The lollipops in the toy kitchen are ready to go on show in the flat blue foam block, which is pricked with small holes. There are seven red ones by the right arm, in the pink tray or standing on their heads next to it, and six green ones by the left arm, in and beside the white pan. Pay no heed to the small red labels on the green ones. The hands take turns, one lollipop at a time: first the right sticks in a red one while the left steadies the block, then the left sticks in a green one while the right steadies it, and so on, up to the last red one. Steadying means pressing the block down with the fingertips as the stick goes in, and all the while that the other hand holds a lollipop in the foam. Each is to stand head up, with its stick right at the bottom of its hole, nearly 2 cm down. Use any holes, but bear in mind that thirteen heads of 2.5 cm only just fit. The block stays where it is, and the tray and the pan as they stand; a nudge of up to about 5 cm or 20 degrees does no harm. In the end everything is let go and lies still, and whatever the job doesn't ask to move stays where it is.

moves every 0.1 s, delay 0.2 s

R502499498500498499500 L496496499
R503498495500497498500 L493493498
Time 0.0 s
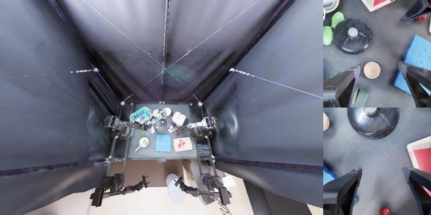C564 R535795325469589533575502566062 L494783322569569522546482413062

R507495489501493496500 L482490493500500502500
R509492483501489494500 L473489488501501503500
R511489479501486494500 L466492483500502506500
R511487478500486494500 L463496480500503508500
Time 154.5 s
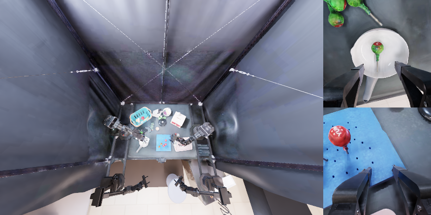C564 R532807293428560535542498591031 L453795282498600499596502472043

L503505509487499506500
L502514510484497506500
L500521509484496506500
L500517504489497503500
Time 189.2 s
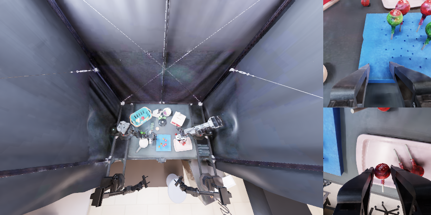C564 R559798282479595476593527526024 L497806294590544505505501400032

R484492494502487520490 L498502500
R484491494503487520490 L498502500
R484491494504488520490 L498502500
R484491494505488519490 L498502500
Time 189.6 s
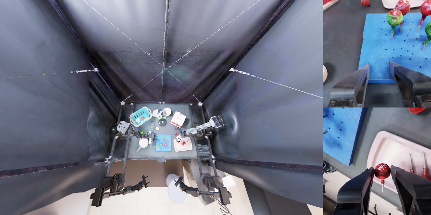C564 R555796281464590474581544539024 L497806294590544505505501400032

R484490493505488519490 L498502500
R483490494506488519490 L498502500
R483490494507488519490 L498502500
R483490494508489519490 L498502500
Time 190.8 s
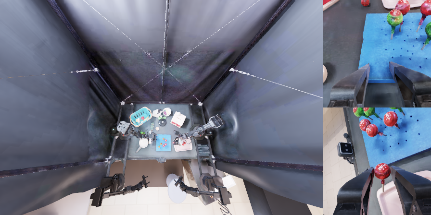C564 R540789274426561472518557580024 L497806294590544505505501400032

R484493494513493517490 L498502500
R485492493513494517490 L498502500
R484492494514494517490 L498502500
R484491494515495517490 L498502500
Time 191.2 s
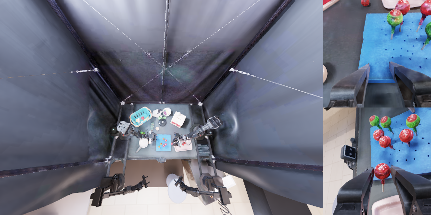C564 R534787272417549474497543590024 L497806294590544505505501400031

R483490494515495517490 L498502500
R483490493515496517490 L498502500
R482488493514496517490 L498502500
R487489494508498512490 L498502500
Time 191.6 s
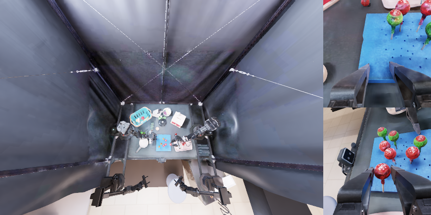C564 R530786270410538476484522596024 L497806294590544505505501400032

R488490495507499511490 L498502500
R488490494508499511490 L498502500
R489490495507499509490 L498502500
R490493496505499508490 L498502500
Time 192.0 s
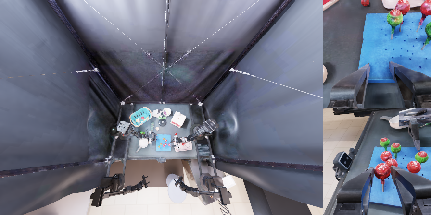C564 R527785269407531478480511597024 L497806294590544505505501400032

R491495496504500508490 L498502500
R492498497503500506490 L498502500
R494500497501500504490 L498502500
R495499498 L498502500
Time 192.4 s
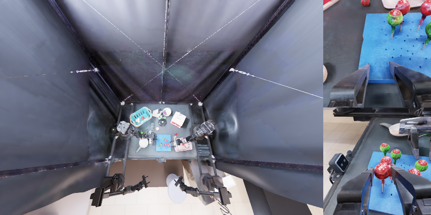C564 R525785268406526479479503598024 L497806294590544505505501400032

R496497498 L498502500
R496494498 L498502500
R496493498 L498502500
R496494498 L498502500
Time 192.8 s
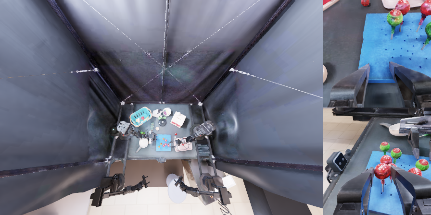C564 R525787268406526479479501598024 L497806294590544505505501400031

R496494498 L498502500
R496494498 L498502500
R496493498 L498502500
R496493498 L498502500
R496493498 L498502500
R496493498 L498502500
R496493498 L498502500
R496493498 L498502500
R496493498 L498502500
R497495498 L498502500
R498496499 L498502500
R499498499 L498502500
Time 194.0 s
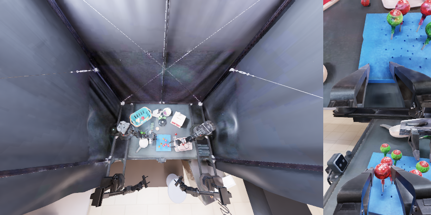C564 R524786268405524479479502598024 L497806294590544505505501400032

L498502500
L498502500
L498502500
L498502500
L498502500
L498502500
R501501500 L498502500
R501503500 L498502500
R503506501 L498502500
R505508501 L498502500
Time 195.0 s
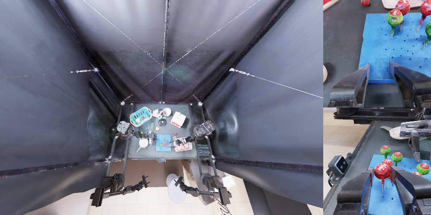C564 R524785267405523479479503598024 L497806294590544505505501400031

R506508501 L498502500
R506510502 L498502500
R505512503 L498502500
R504512503 L498502500
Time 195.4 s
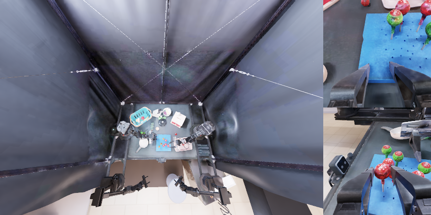C564 R525786267405522479479503598024 L497806294590544505505501400031

R504510503 L498502500
R504508503 L498502500
R504506503 L498502500
R504506503 L498502500
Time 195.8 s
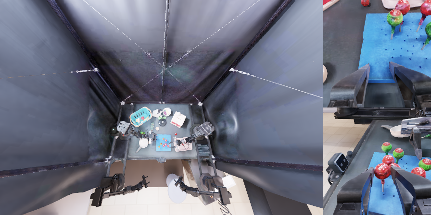C564 R525788267405522479479503598024 L497806294590544505505501400031

R504506503 L498502500
R504505503 L498502500
R503505502 L498502500
R503505502 L498502500
R503505502 L498502500
R503505502 L498502500
R504505503 L498502500
R503504502 L498502500
R502503502 L498502500
R502502501 L498502500
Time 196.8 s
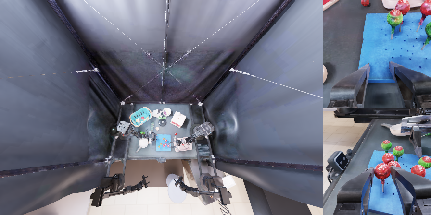C564 R525789267405523479479502598024 L497806294590544505505501400031

R502502501 L498502500
R501502502 L498502500
R501501501 L498502500
R501501501 L498502500
R501501501 L498502500
R501501501 L498502500
R501501501 L498502500
R501501501 L498502500
L498502500
L498502500
L498502500
L498502500
R500500501 L498502500
R500500502 L498502500
R499501501 L498502500
R499504501 L498502500
R499505501 L498502500
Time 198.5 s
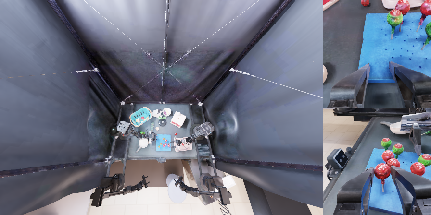C564 R526790268405524479479502598024 L497806294590544505505501400031

R499507502 L498502500
R499508502 L498502500
R500510502 L498502500
R500500500500500500490 L498502500
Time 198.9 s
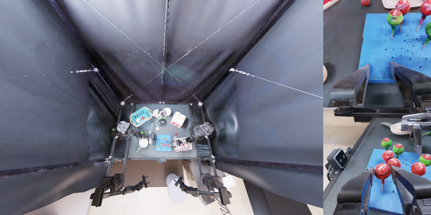C564 R526790267405522478478502598024 L497806294590544505505501400031

R500500500 L498502500
L498502500
L498502500
L498502500
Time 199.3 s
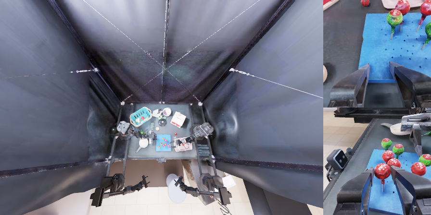C564 R526790268405522479479502598024 L497806294590544505504501400031

R500498500 L498502500
R500497500 L498502500
R500496500 L498502500
R500495500 L498502500
R501495501 L498502500
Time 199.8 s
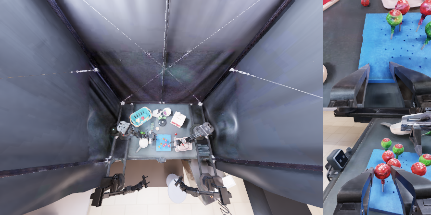C564 R526790268405523479479502598024 L497806294590544504504501400031

R502495502 L498502500
R502496502 L498502500
R501496502 L498502500
R500497501 L498502500
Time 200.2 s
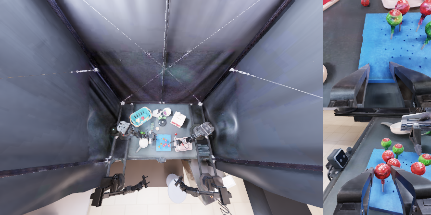C564 R526790268405523478478503598024 L497806294590544504504501400031

R499497501 L498502500
R499497501 L498502500
R499497501 L498502500
R499497501 L498502500
R499497501 L498502500
R499497501 L498502500
R499497501 L498502500
R499497501 L498502500
R499497500 L498502500
R499498501 L498502500
L498502500
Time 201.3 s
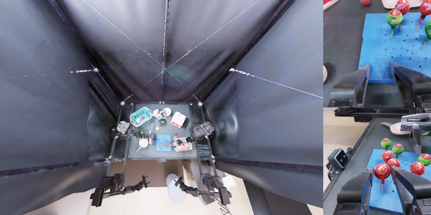C564 R527789268405523478478503598024 L497806294590544504504501400031

L498502500
L498502500
R499499501 L498502500
R498500501 L498502500
R497501501 L498502500
R496500502 L498502501
R496500501 L498502500
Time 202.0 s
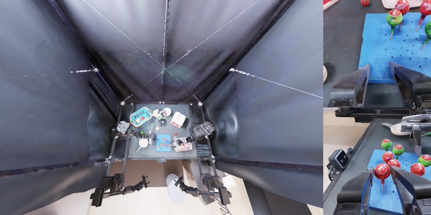C564 R527789268405523478478502597024 L497806294590544504504501400031

R497500501 L498502500
R497500501 L498502500
R497500501 L498502500
R497500500 L498502500
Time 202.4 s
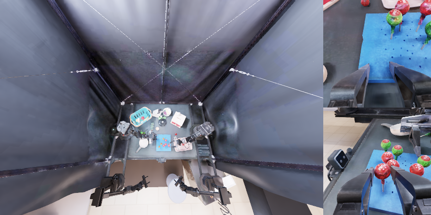C564 R526789268405523478478502597024 L497806294590544504504501400031

R497500500 L498502500
R497500500 L498502500
R497500500 L498502500
R497500500 L498502500
R498501500 L498502500
R498501500 L498502500
R499502501 L498502500
R499502500 L498502500
R499502501 L498502500
R499502500 L498502500
R499502500 L498502501
R499502500 L498502501
R499502500 L498502500
R499502500 L498502500
R499502500 L498502500
R499502500 L498502500
R499502501 L498502501
R499502500 L498502500
R499502500 L498502500
R499502500 L498502500
R499502500 L498502500
R499502500 L498502500
R499504499 L498502500
R499506500 L498502501
R499508499 L498502500
R499508500 L498502500
R499509499 L498502500
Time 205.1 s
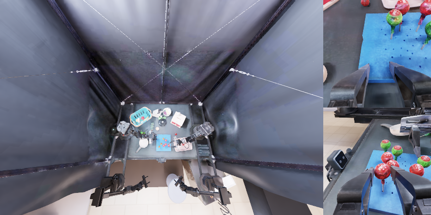C564 R526790268405522478478502598024 L497806294590544504504501400031

R499509499 L498502500
R500511499 L498502500
R500512500 L498502500
R500511501 L498502501
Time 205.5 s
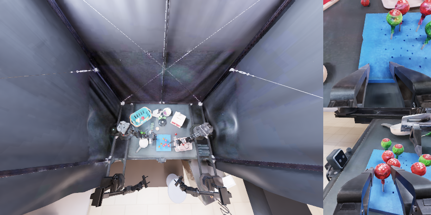C564 R526792268405521478478502597024 L497806294590544505504501400031

R500511501 L498502501
R500510501 L498502500
R500510500 L498502500
R500510501 L498502501
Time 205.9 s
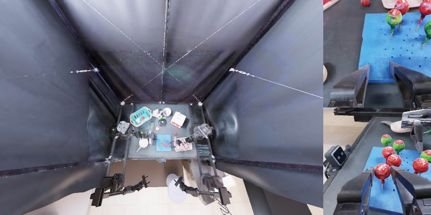C564 R526794268405522478478502598024 L497806294590544504504501400031

R500510501 L498502501
R500511501 L498502500
R500500500500500500490 L498502500
R500500500 L498502501
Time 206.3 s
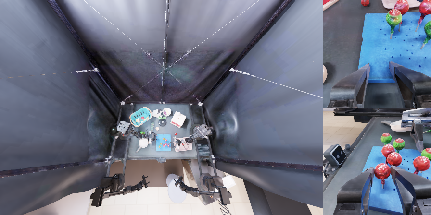C564 R525794268405520478478502598024 L497806294590544504504501400031

L498502501
L498502500
R500502500 L498502501
R500502500500500500514 L498502501
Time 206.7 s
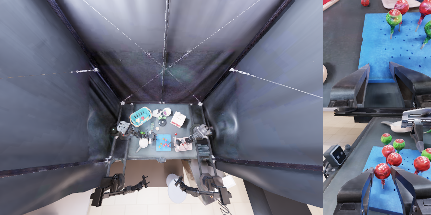C564 R525794268405520478478502598024 L497806294590544504504501400031

R501502500500500500508 L498502501
L498502500
R501502500 L498502501
R501502500 L498502501
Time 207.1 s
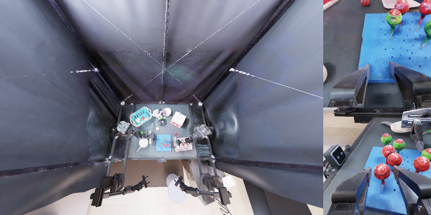C564 R525794268405520478478502598032 L497806294590544504504501400031

R501502500 L498502501
R505498501 L498502500
R508493501 L498502500
R513492506501501496500 L497497501
R518492510503502493500 L495491501
R517505515504503487500 L490483501501502502500
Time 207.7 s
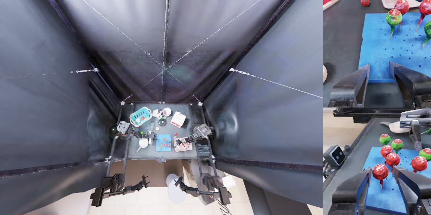C564 R527793269404521479479502598032 L497805294590544504504501400031

R514518519505505482500 L486475501503504503500
R508531520505506481500 L483474502506509505519
R505535520503506482500 L478479504507512508519
R502527513501504489500 L476483507509514509511
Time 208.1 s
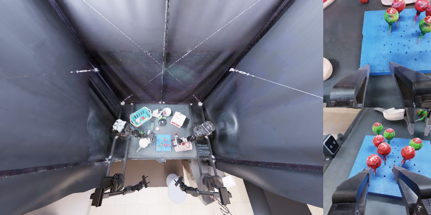C564 R531798275409539486484499599032 L491801294586551501498505400039

R500520506501502495500 L476486509510515509500
R500513501 L477487509511515509500
R499510500 L477488508511515508500
R499506500 L478488508511515507500
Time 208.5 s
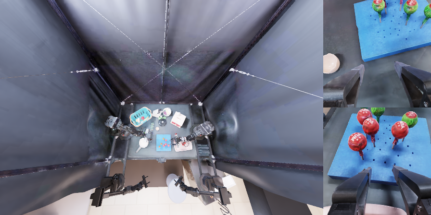C564 R532805278413548490488499599032 L481797296578563492478515404049

R499505500 L478489508511516507500
R499503500 L478489508511516507500
R499502500 L479490508512516507500
R499503500 L480490508512516506500
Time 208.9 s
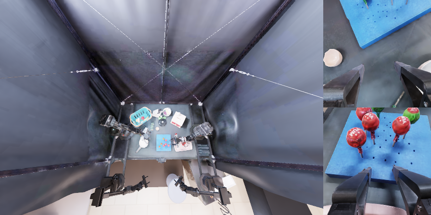C564 R532806278413548490487498599032 L472795297568572486456524413049

R499503500 L481490508512516506500
R500503500 L483488507511516506500
R500503500 L485487506511516506500
L487486506511516506500
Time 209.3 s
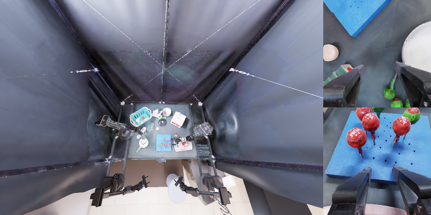C564 R532806278413548490487498599032 L462794299556581483436530429049

R500502500 L488486506511516506500
R500502500 L488487506510516506500
R500502500 L488487506510516507500
R500502500 L489487506509515507500
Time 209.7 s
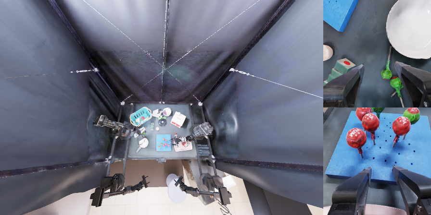C564 R532806278413547490488498599032 L454792301542590485417530452049

R500502500 L490486505509516508500
R500502500 L490487504509516509500
R500502500 L490488504509516509500
R501502501 L490489502508516509500
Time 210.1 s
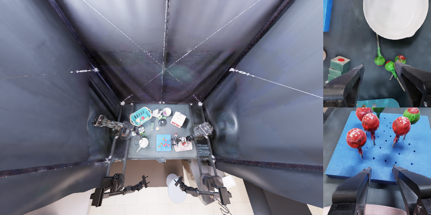C564 R532806278413547490488499599032 L448790303529595488408524470049

L490490502508516510500
L490492502508516511500
L491493502507517512500
L493497501506514510500
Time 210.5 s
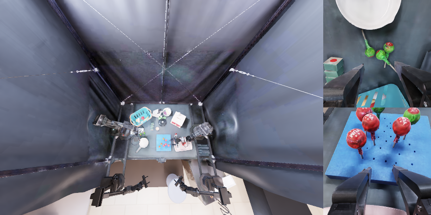C564 R532806278413547490488499599032 L442788304513599494401513491049

L495501501505512509500
L500506499502507505500
L504508498500503501500
L506508498
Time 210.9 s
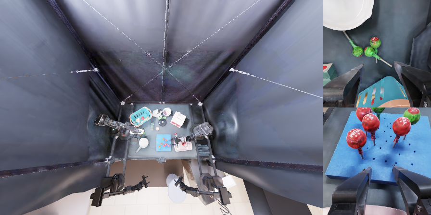C564 R532806278413547490488499599032 L438790305500600500400500506049

L504509498
L503509499
L503506499
L503506499
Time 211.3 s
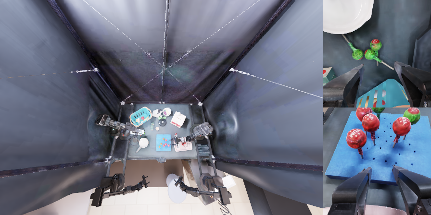C564 R532806278413547490488499599032 L439793305501600500400501507049

L502507499
L502506499
L503503499
L503501499
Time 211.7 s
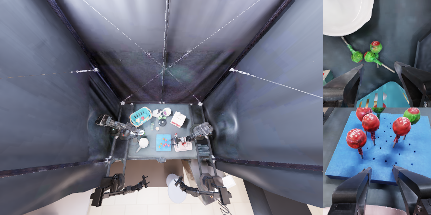C564 R532806278413547490488499599032 L439795305501600500400501507049

L503500499
L503499499
L503499499
L502499499
L502499499
L502500499
L502500499
L503499499
L503499499
L503499499
L503499499
L503499499
L503499499
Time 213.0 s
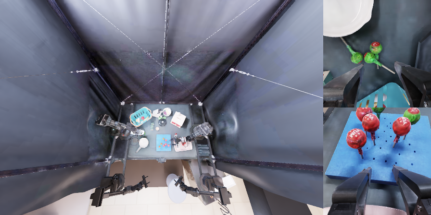C564 R532806278413547490488499599032 L439796305501600500400501507049

L502499499
L502498500
L503498500
L502498500
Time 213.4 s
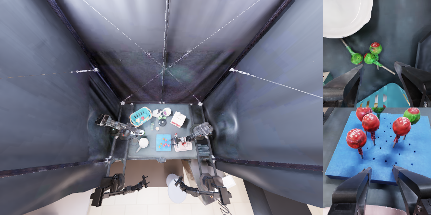C564 R532806278413547490488499599032 L439796304501600500400501507049

L502498499
L502498500
L502498500
L502498500
L502499500
L502499500
L503503498501500500484
L503508497502500500484
L502516496504500500490
L501521495504501499500
L499518497503501500500
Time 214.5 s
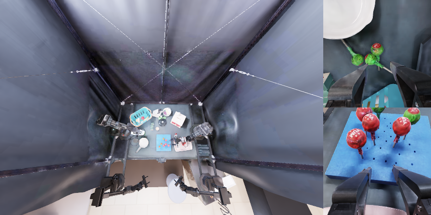C564 R532806278413547490488499599032 L440799303501600502400501507034

L499516498
L498515500
L498515500
L498513500
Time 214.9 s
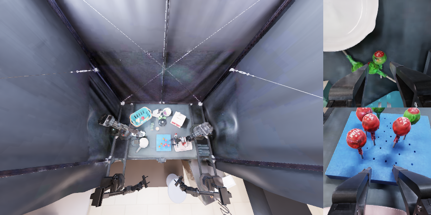C564 R532806278413547490488499599032 L441804303501600504400501508034

L498511500
L498507500
L497507500
L498508500
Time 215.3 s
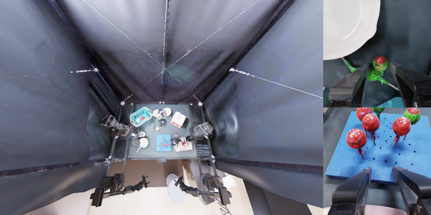C564 R532806278413547490488499599032 L441808303501600504400501508034

L498507501
L498505501
L497505501
L497504501
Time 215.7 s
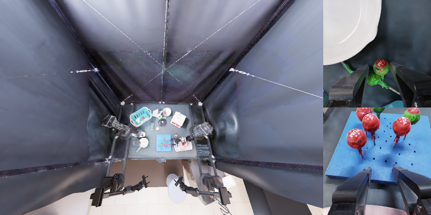C564 R532806278413547490488499599032 L441810303501600504400501508034

L497502500
L498501500
L497501500
L497501501
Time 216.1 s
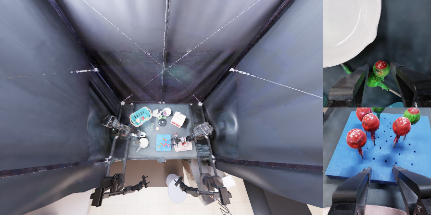C564 R532806278413547490488499599032 L441811303501600504400501508034

L497500501
L497500501
L497501500
L497501500
L497500501
L497500501
L497501501
L498500500
hold
L497500500
L497500501
L497501501
L498500501
hold
L498500500
L498500500
L497500500
L497500501
L498500501
L498500501
L498500500501500500475
L498500500501500500475
L498500500501500500484
L497501500501500500484
L497501500501500500484
